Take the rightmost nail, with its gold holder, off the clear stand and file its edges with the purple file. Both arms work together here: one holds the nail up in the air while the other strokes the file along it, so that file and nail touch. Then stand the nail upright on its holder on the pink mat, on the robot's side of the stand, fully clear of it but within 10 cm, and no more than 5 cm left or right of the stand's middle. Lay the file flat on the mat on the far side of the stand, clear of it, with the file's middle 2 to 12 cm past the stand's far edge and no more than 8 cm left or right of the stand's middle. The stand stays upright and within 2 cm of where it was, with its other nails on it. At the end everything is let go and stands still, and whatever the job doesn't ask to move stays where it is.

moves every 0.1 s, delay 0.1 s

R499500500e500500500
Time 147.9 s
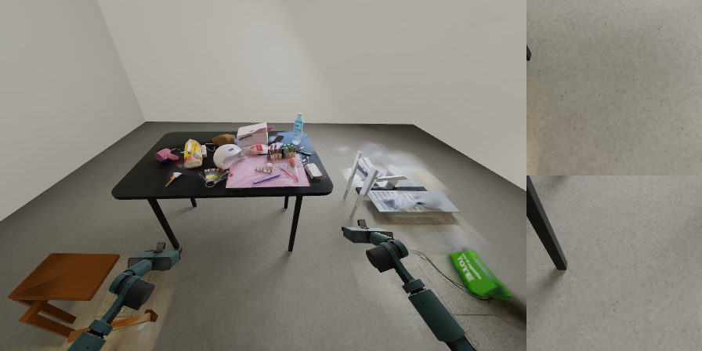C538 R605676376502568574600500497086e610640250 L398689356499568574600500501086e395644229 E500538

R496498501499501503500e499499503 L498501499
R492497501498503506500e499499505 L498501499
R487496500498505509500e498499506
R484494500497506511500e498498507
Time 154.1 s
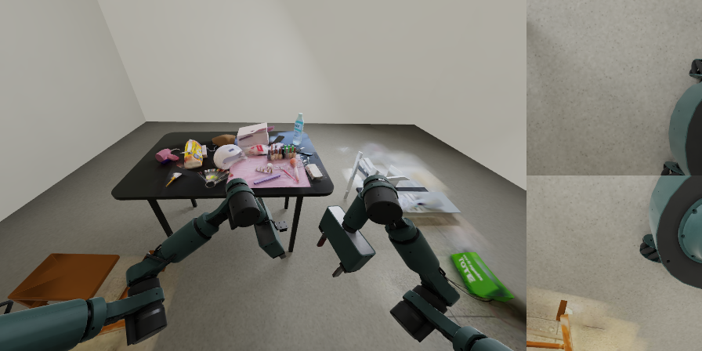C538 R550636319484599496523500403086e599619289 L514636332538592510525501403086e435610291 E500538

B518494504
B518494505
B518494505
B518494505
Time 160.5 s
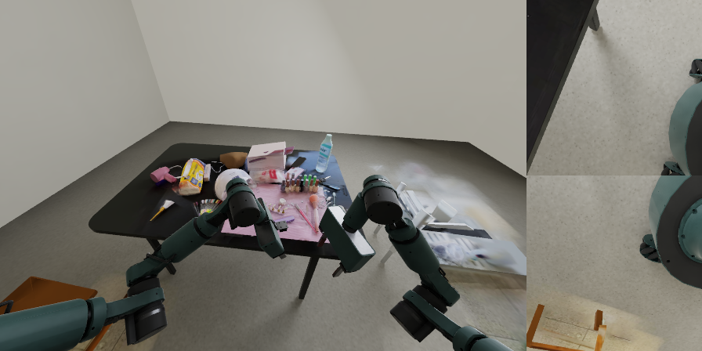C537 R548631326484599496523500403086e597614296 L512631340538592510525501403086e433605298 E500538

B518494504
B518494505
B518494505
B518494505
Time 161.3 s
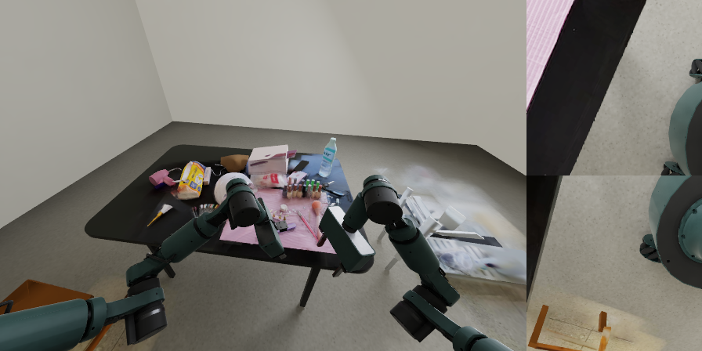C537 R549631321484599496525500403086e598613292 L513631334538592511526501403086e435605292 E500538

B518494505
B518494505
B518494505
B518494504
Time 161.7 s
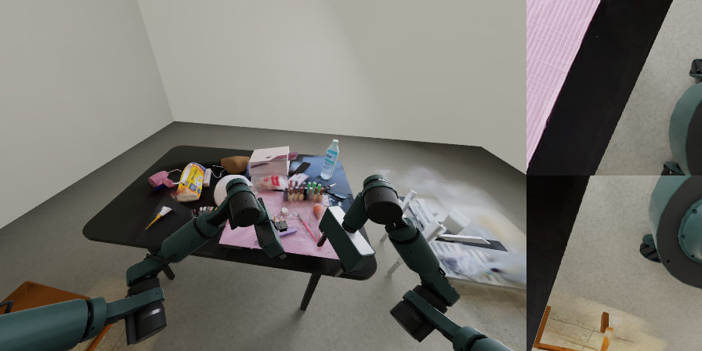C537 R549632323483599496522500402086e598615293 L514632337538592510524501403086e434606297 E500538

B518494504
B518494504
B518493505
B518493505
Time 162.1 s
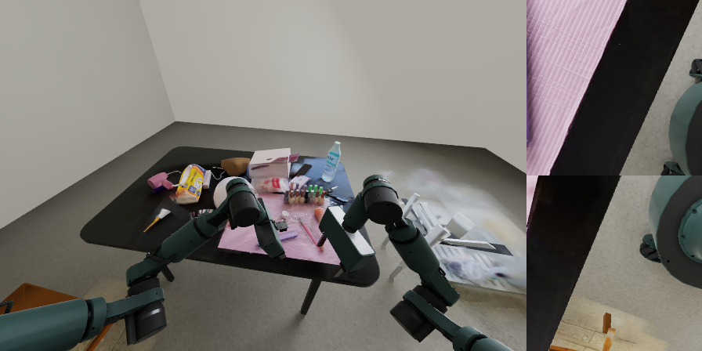C538 R551635322484599496523500403086e600617292 L515635335538592510525501403086e436609294 E500538

B518493505
B518494505
B518494505
B518494504
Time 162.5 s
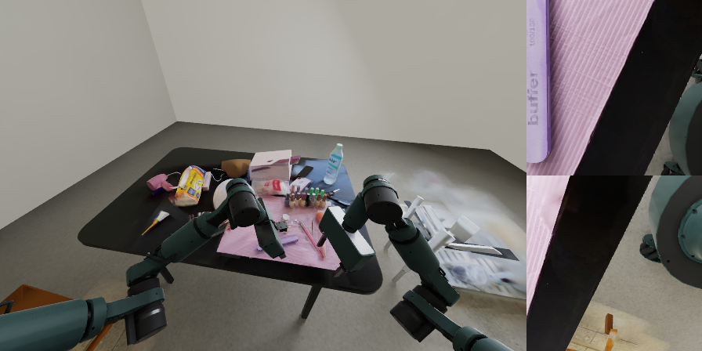C537 R551635320484599496523500403086e600618290 L516635334538592510525501403086e437609292 E500538

B518494504
B518494504
B518494505
B518494505
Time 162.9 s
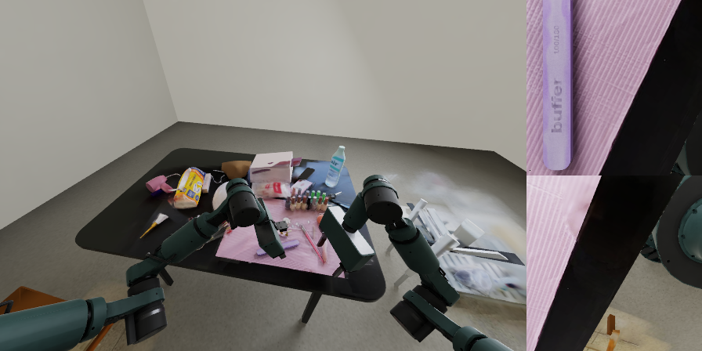C538 R545632323484599496524500403086e594615294 L509632337538592511526501403086e431606294 E500538

B518494505
B518494505
B518494505
B518494505
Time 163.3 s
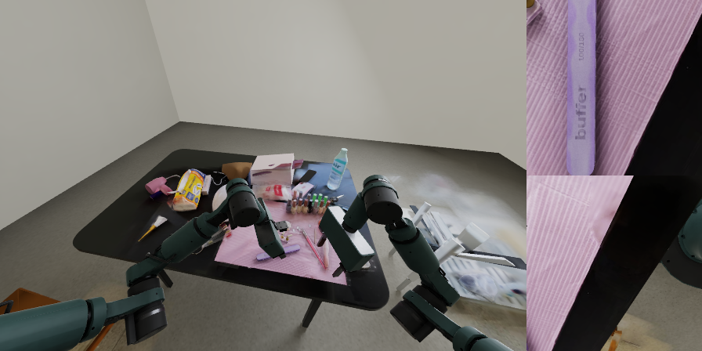C538 R553634319484599496524500403086e602617289 L517634332538592510525501403086e438608291 E500538

B518494505
B518494504
B518494504
B518494504
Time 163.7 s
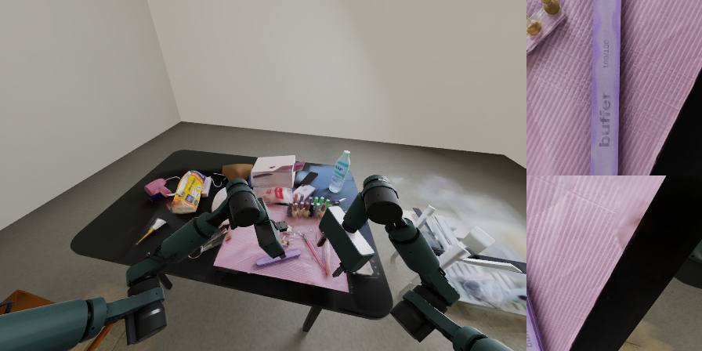C537 R550634322484599496523500403086e599617292 L514634335538592510524501403086e435608294 E500538

B517494505
B517494505
B517493505
B518493505
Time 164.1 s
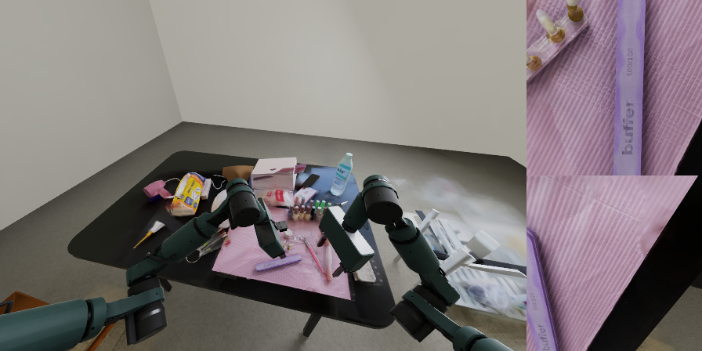C537 R550633320483599496522500402086e599616289 L515633334538592510523501403086e435607294 E500538

B518493505
B518494504
B518494504
B518494505
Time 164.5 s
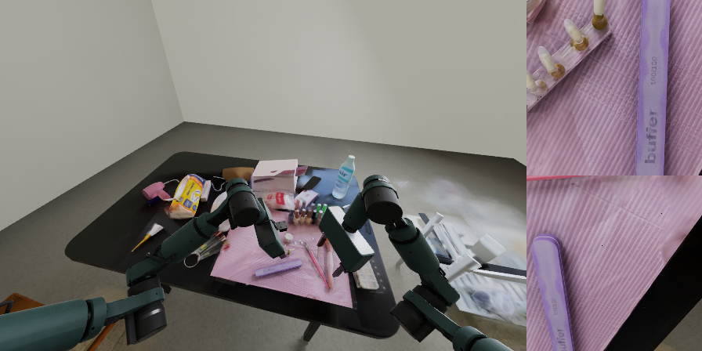C537 R552635317484599496523500403086e601618286 L516635330538592510525501403086e437609289 E500538

B518494505
B518494505
B518494505
B518494505
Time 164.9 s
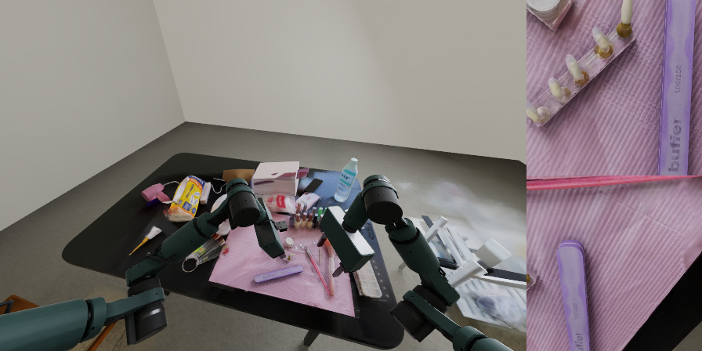C537 R547633321484599496522500403086e595616291 L511633335538592510524501403086e432607294 E500538

B518494504
B518494504
B513495503
B508496502
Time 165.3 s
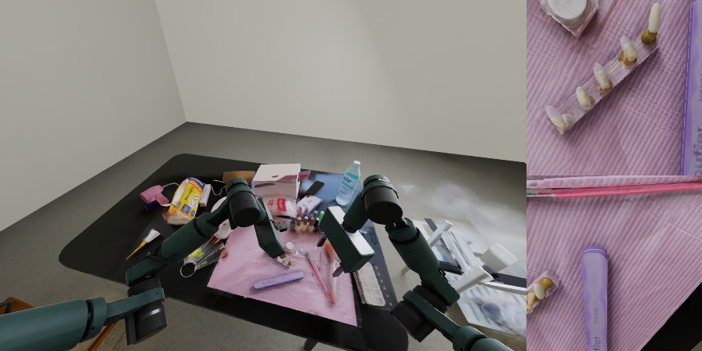C538 R549634316484599496523500403086e598616286 L514634330538592510525501403086e434608288 E500538

hold
hold
hold
hold
L502502499499499500460
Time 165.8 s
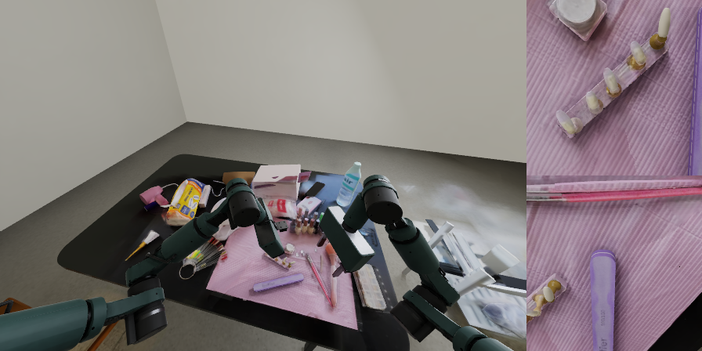C538 R549634315484599496523500403086e598616285 L514634329538592510525501403086e435608288 E500538

L504504498499499501460
L509508495500498502460
L513512493499497502463
L517516490499497503476e521503485
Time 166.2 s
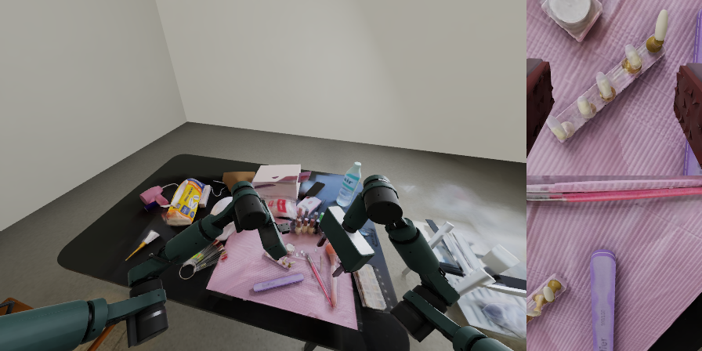C538 R549634315484599496523500403086e598616285 L516636328536593510527500404032e437607287 E500538

L519519489499496504492e525503482
L519519489498496503500
L515519491499497502500
L510516494500498502500
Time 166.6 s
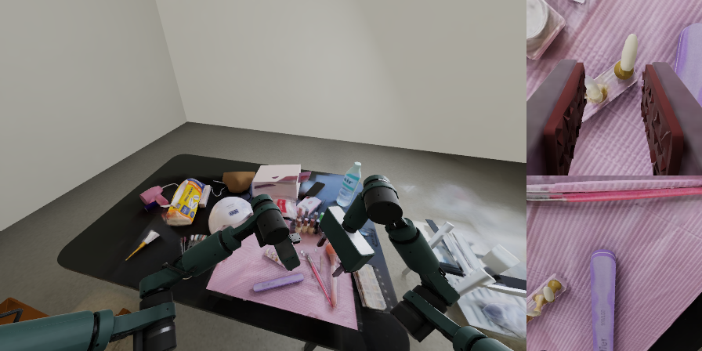C538 R549634315484599496523500403086e598616285 L523643324531595510532500405018e444608282 E500538

L506514496e511504486
L503510498e510506486
L501507498
L500503499
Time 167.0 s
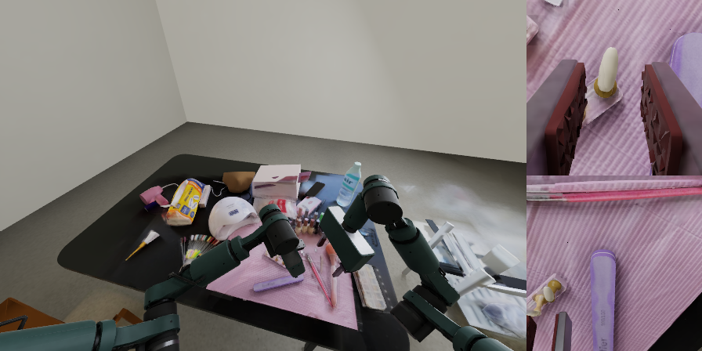C538 R549634315484599496523500403086e598616285 L526649323529595511534500406018e448609277 E500538

hold
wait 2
L499501501499502500500
L499502502499504500500
L499503503
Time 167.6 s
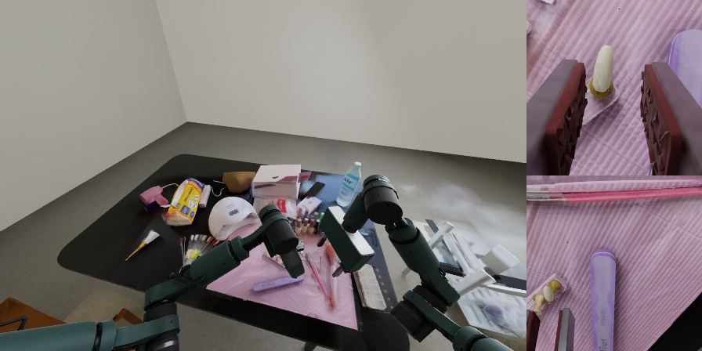C538 R549634315484599496523500403086e598616285 L526650322529595510532500405018e448610277 E500538

L499504502
L500506501e506504491
L500508500e507505489
L500510499
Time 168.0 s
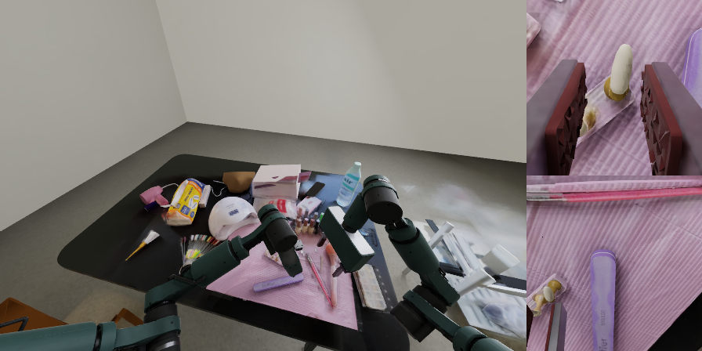C538 R549634315484599496523500403086e598616285 L525652324529595509530500405018e449610276 E500538

L500509499
L500507500
L500507500
L500505500500500500495e504503493
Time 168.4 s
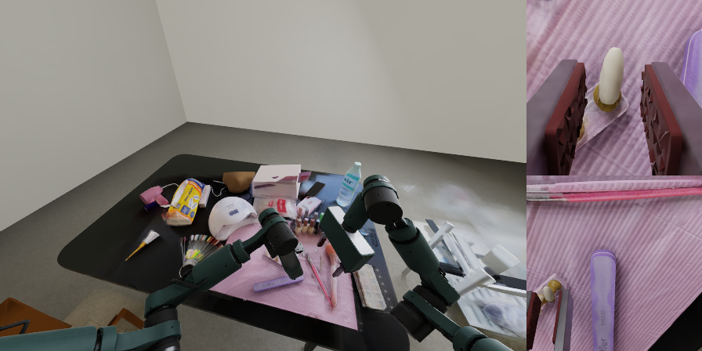C538 R549634315484599496523500403086e598617285 L526655323530595509530499405018e449611274 E500538

L499503500500500500495e505502492
Re496502498 L500501499500500500485
Re496502498 L500500499500500500487
L500500500500500500494
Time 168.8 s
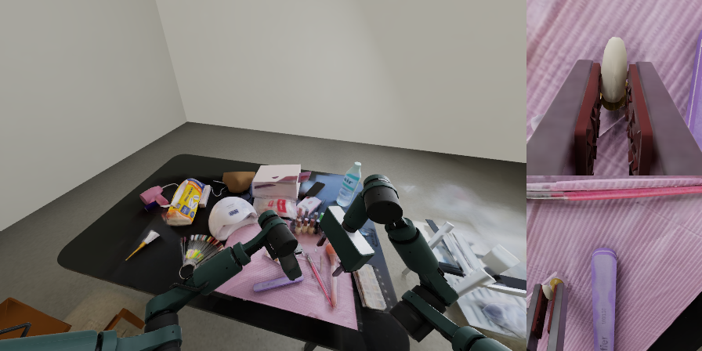C538 R549633316483599496523500403086e597617285 L525657323530595509530500405007e450612273 E500538

L500501500500500500494
L500500500500500500494
L500497500
L500494500
R499501499 L499490500
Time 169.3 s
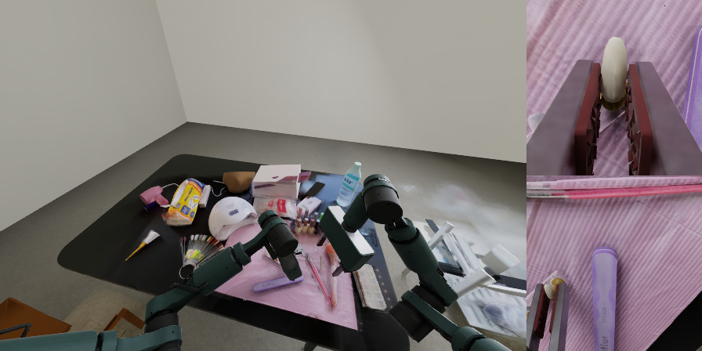C538 R549633316483599496523500403086e597617285 L525657323529595509530500405007e450612272 E500538

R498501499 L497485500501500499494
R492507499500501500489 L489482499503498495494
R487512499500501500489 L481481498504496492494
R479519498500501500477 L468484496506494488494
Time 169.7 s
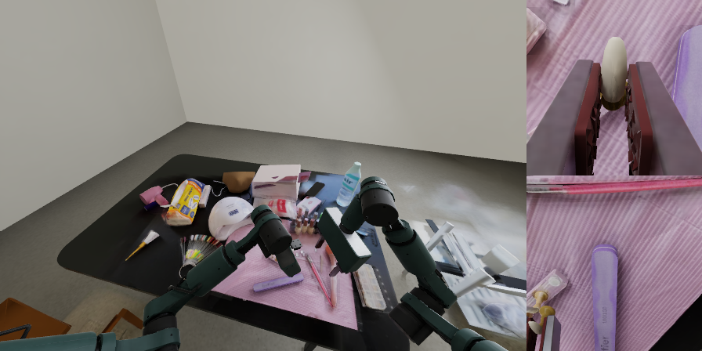C538 R548634315483599496523500403080e596617285 L524649323534593512531501405007e449613272 E500538

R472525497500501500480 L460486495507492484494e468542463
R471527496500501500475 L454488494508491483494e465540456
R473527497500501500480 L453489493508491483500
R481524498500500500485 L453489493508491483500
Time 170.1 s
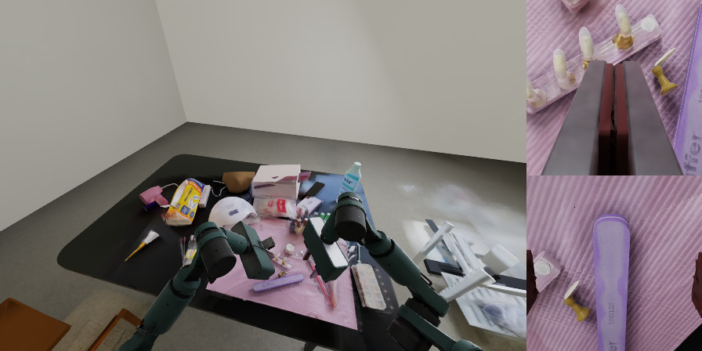C538 R537644314483599497521500402048e592620281 L508641322551582526542503409000e436630258 E500538

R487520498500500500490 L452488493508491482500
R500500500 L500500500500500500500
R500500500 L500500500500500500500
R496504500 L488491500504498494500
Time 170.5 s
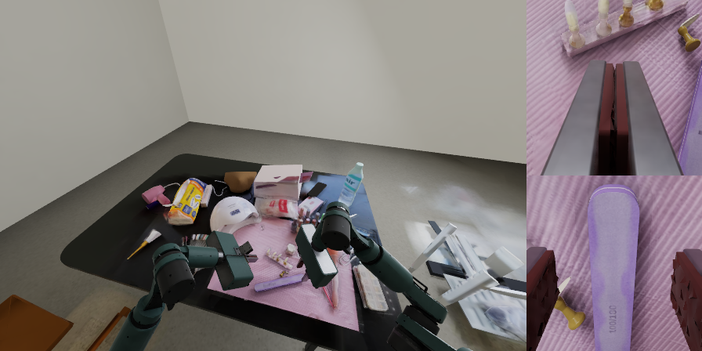C538 R532651313483598497520500402034e591622278 L495638320562569537550502413000e424638246 E500538

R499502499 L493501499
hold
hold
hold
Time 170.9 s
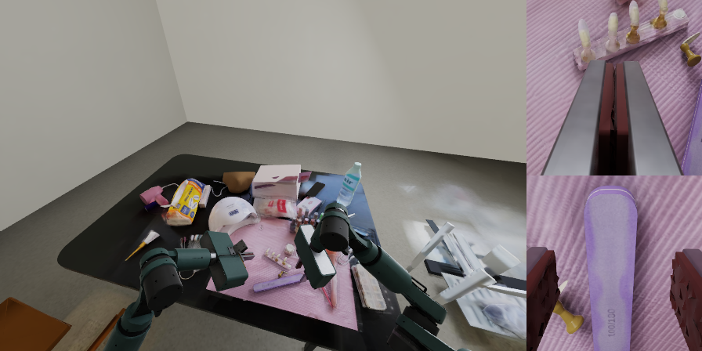C538 R531652313483599496521500402034e590622278 L492637320563567540552502414000e422639243 E500538

R498506501
R495512501
R495515500
R495516499
R495514499
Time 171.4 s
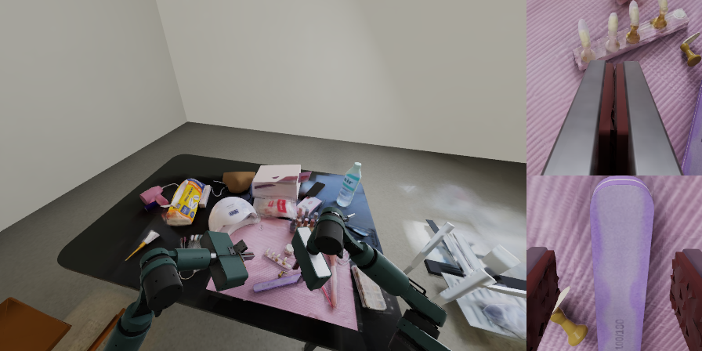C538 R529656314483598497521500402034e590623277 L492637320563567540552502414000e422639243 E500538

R496511499
R498507499
R499505500
R499502500500500500466
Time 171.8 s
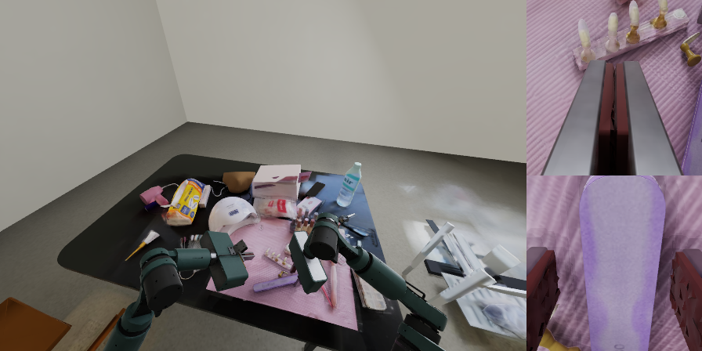C538 R527661313483598497521500402034e590624275 L492637320563567540552502414000e422639243 E500538

R500500500500500500466
R500500500500500500482
R500500500500500500482
R500500500500500500482
R501500498
R501499497
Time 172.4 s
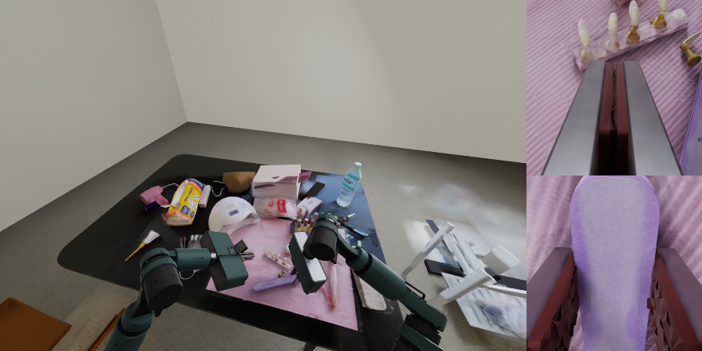C538 R527661313483598497521500402019e590625275 L492637320563567540552502414000e422639243 E500538

R501499494
R502500492
R501501494
R501501496
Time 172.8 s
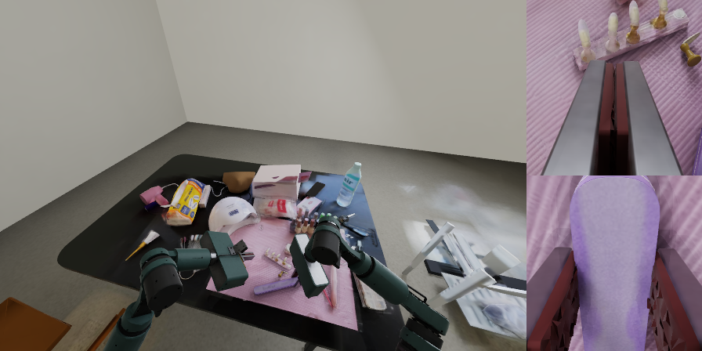C538 R528661311483598497521500402019e590626273 L492637320563567540552502414000e422639243 E500538

R501501498500500500514
R500501499500500500512
R500500500500500500506
hold
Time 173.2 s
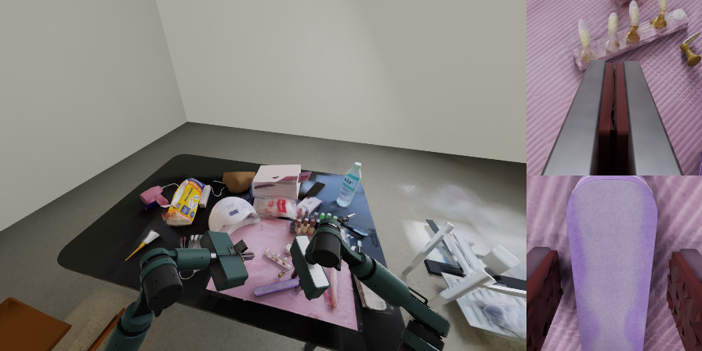C538 R528661310483598496521500402032e591626273 L492637320563567540552502414000e422639243 E500538

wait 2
R500497500
R500495500
R499491501500498501500
R497488502499496501500
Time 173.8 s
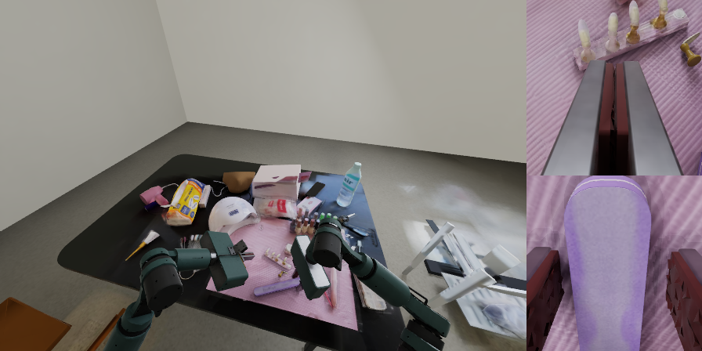C538 R529660310483599496521500402032e591626273 L492637320563567540552502414000e422639243 E500538

R495488504498491503500
R492488506497486505500
R490491508496483506493
R489494510496480506493
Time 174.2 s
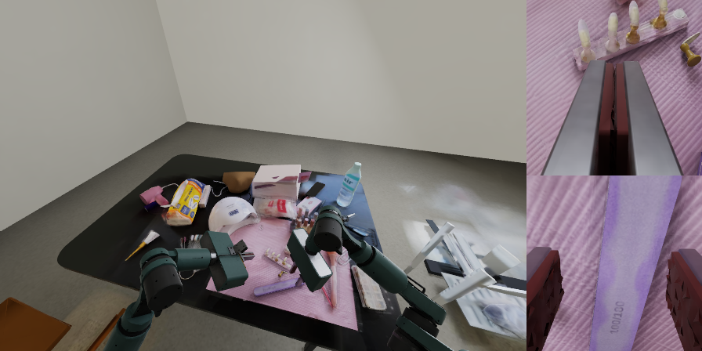C538 R526655312479597489537498407030e590622278 L492637320563567540552502414000e422639243 E500538

R489494510496479507494
R488494509495479507500
R489495509496480507495
R489495509496480507500
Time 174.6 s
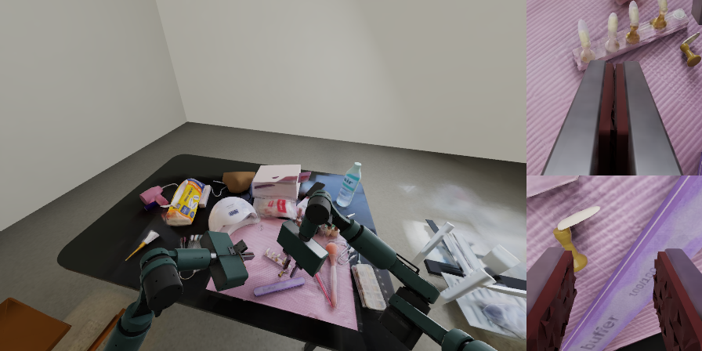C538 R522654315475594477563497422024e587616285 L492637320563567540552502414000e422639243 E500538

R491500507496484505500
R493505505497489503500
R495507502499494502500e488498499
R497509500500497501500e491504495
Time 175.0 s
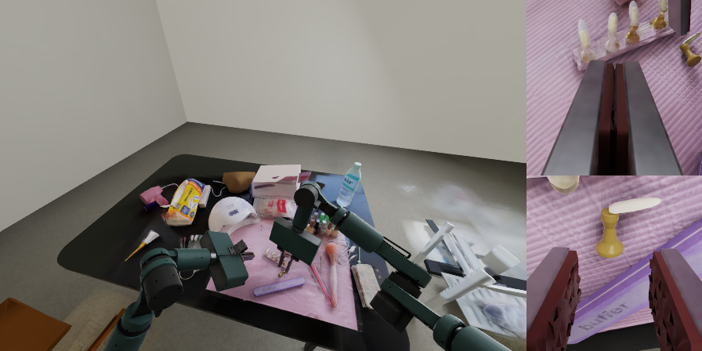C538 R517654318475590465580500441021e582609290 L492637320563567540552502414000e422639243 E500538

R498507500
R500505499
R500503499
hold
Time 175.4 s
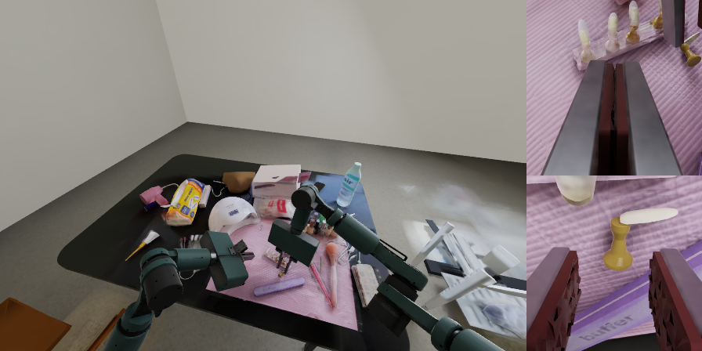C538 R517656318475590465582500442021e580609289 L492637320563567540552502414000e422639243 E500538

hold
hold
R500501500500501500500
R499502499
R499504498499501500500
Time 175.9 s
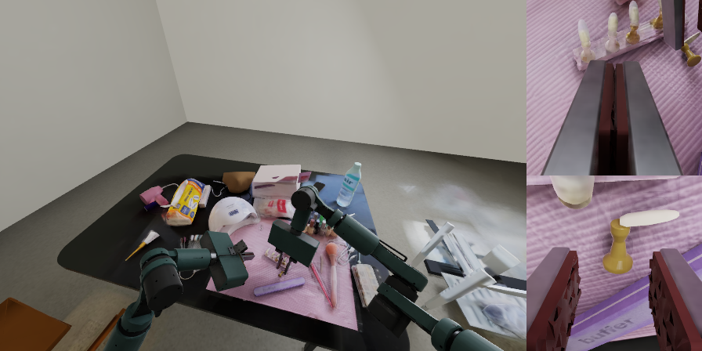C538 R517657318474590465582500442021e580610289 L492637320563567540552502414000e422639243 E500538

R499506498499503500500
R498507497500503500500
R499508497500502500500
R499505498
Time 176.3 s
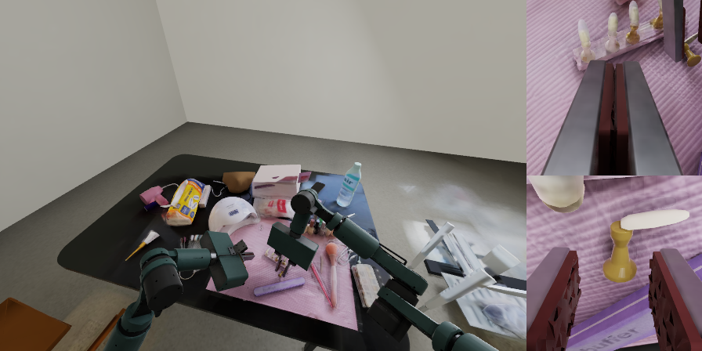C538 R516659317473590465580500440021e580611288 L492637320563567540552502414000e422639243 E500538

R499503498500502500500e495505494
Re495504495
hold
hold
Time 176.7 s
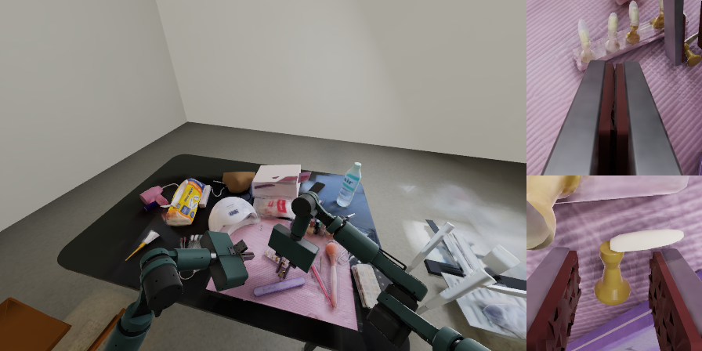C538 R516661317473590466579500438021e580613286 L492637320563567540552502414000e422639243 E500538

hold
R500501500
R500502500
R500502500
R500502500
R500502500
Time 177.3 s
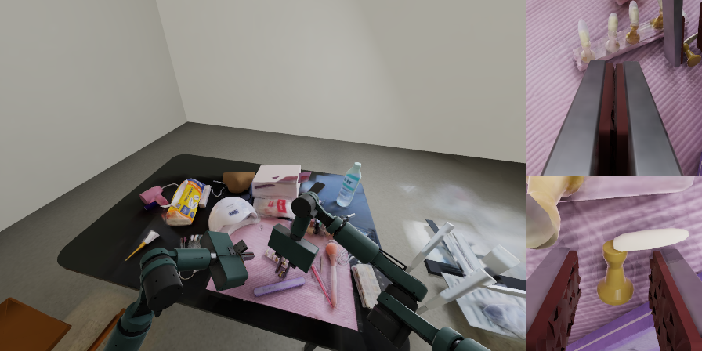C538 R516661317473590466578500438021e580613286 L492637320563567540552502414000e422639243 E500538

R500502500
R500502500
R500500500
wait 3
R500500500500500500480
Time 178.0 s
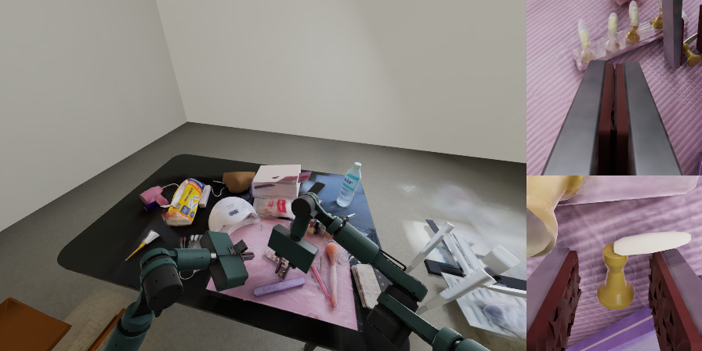C538 R516661316473590466578500438021e580614286 L492637320563567540552502414000e422639243 E500538

R500500500500500500480
R500500500500500500491
R500499500500500500491
R500499501500500500491
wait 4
R500498500
R500496500
R500491500
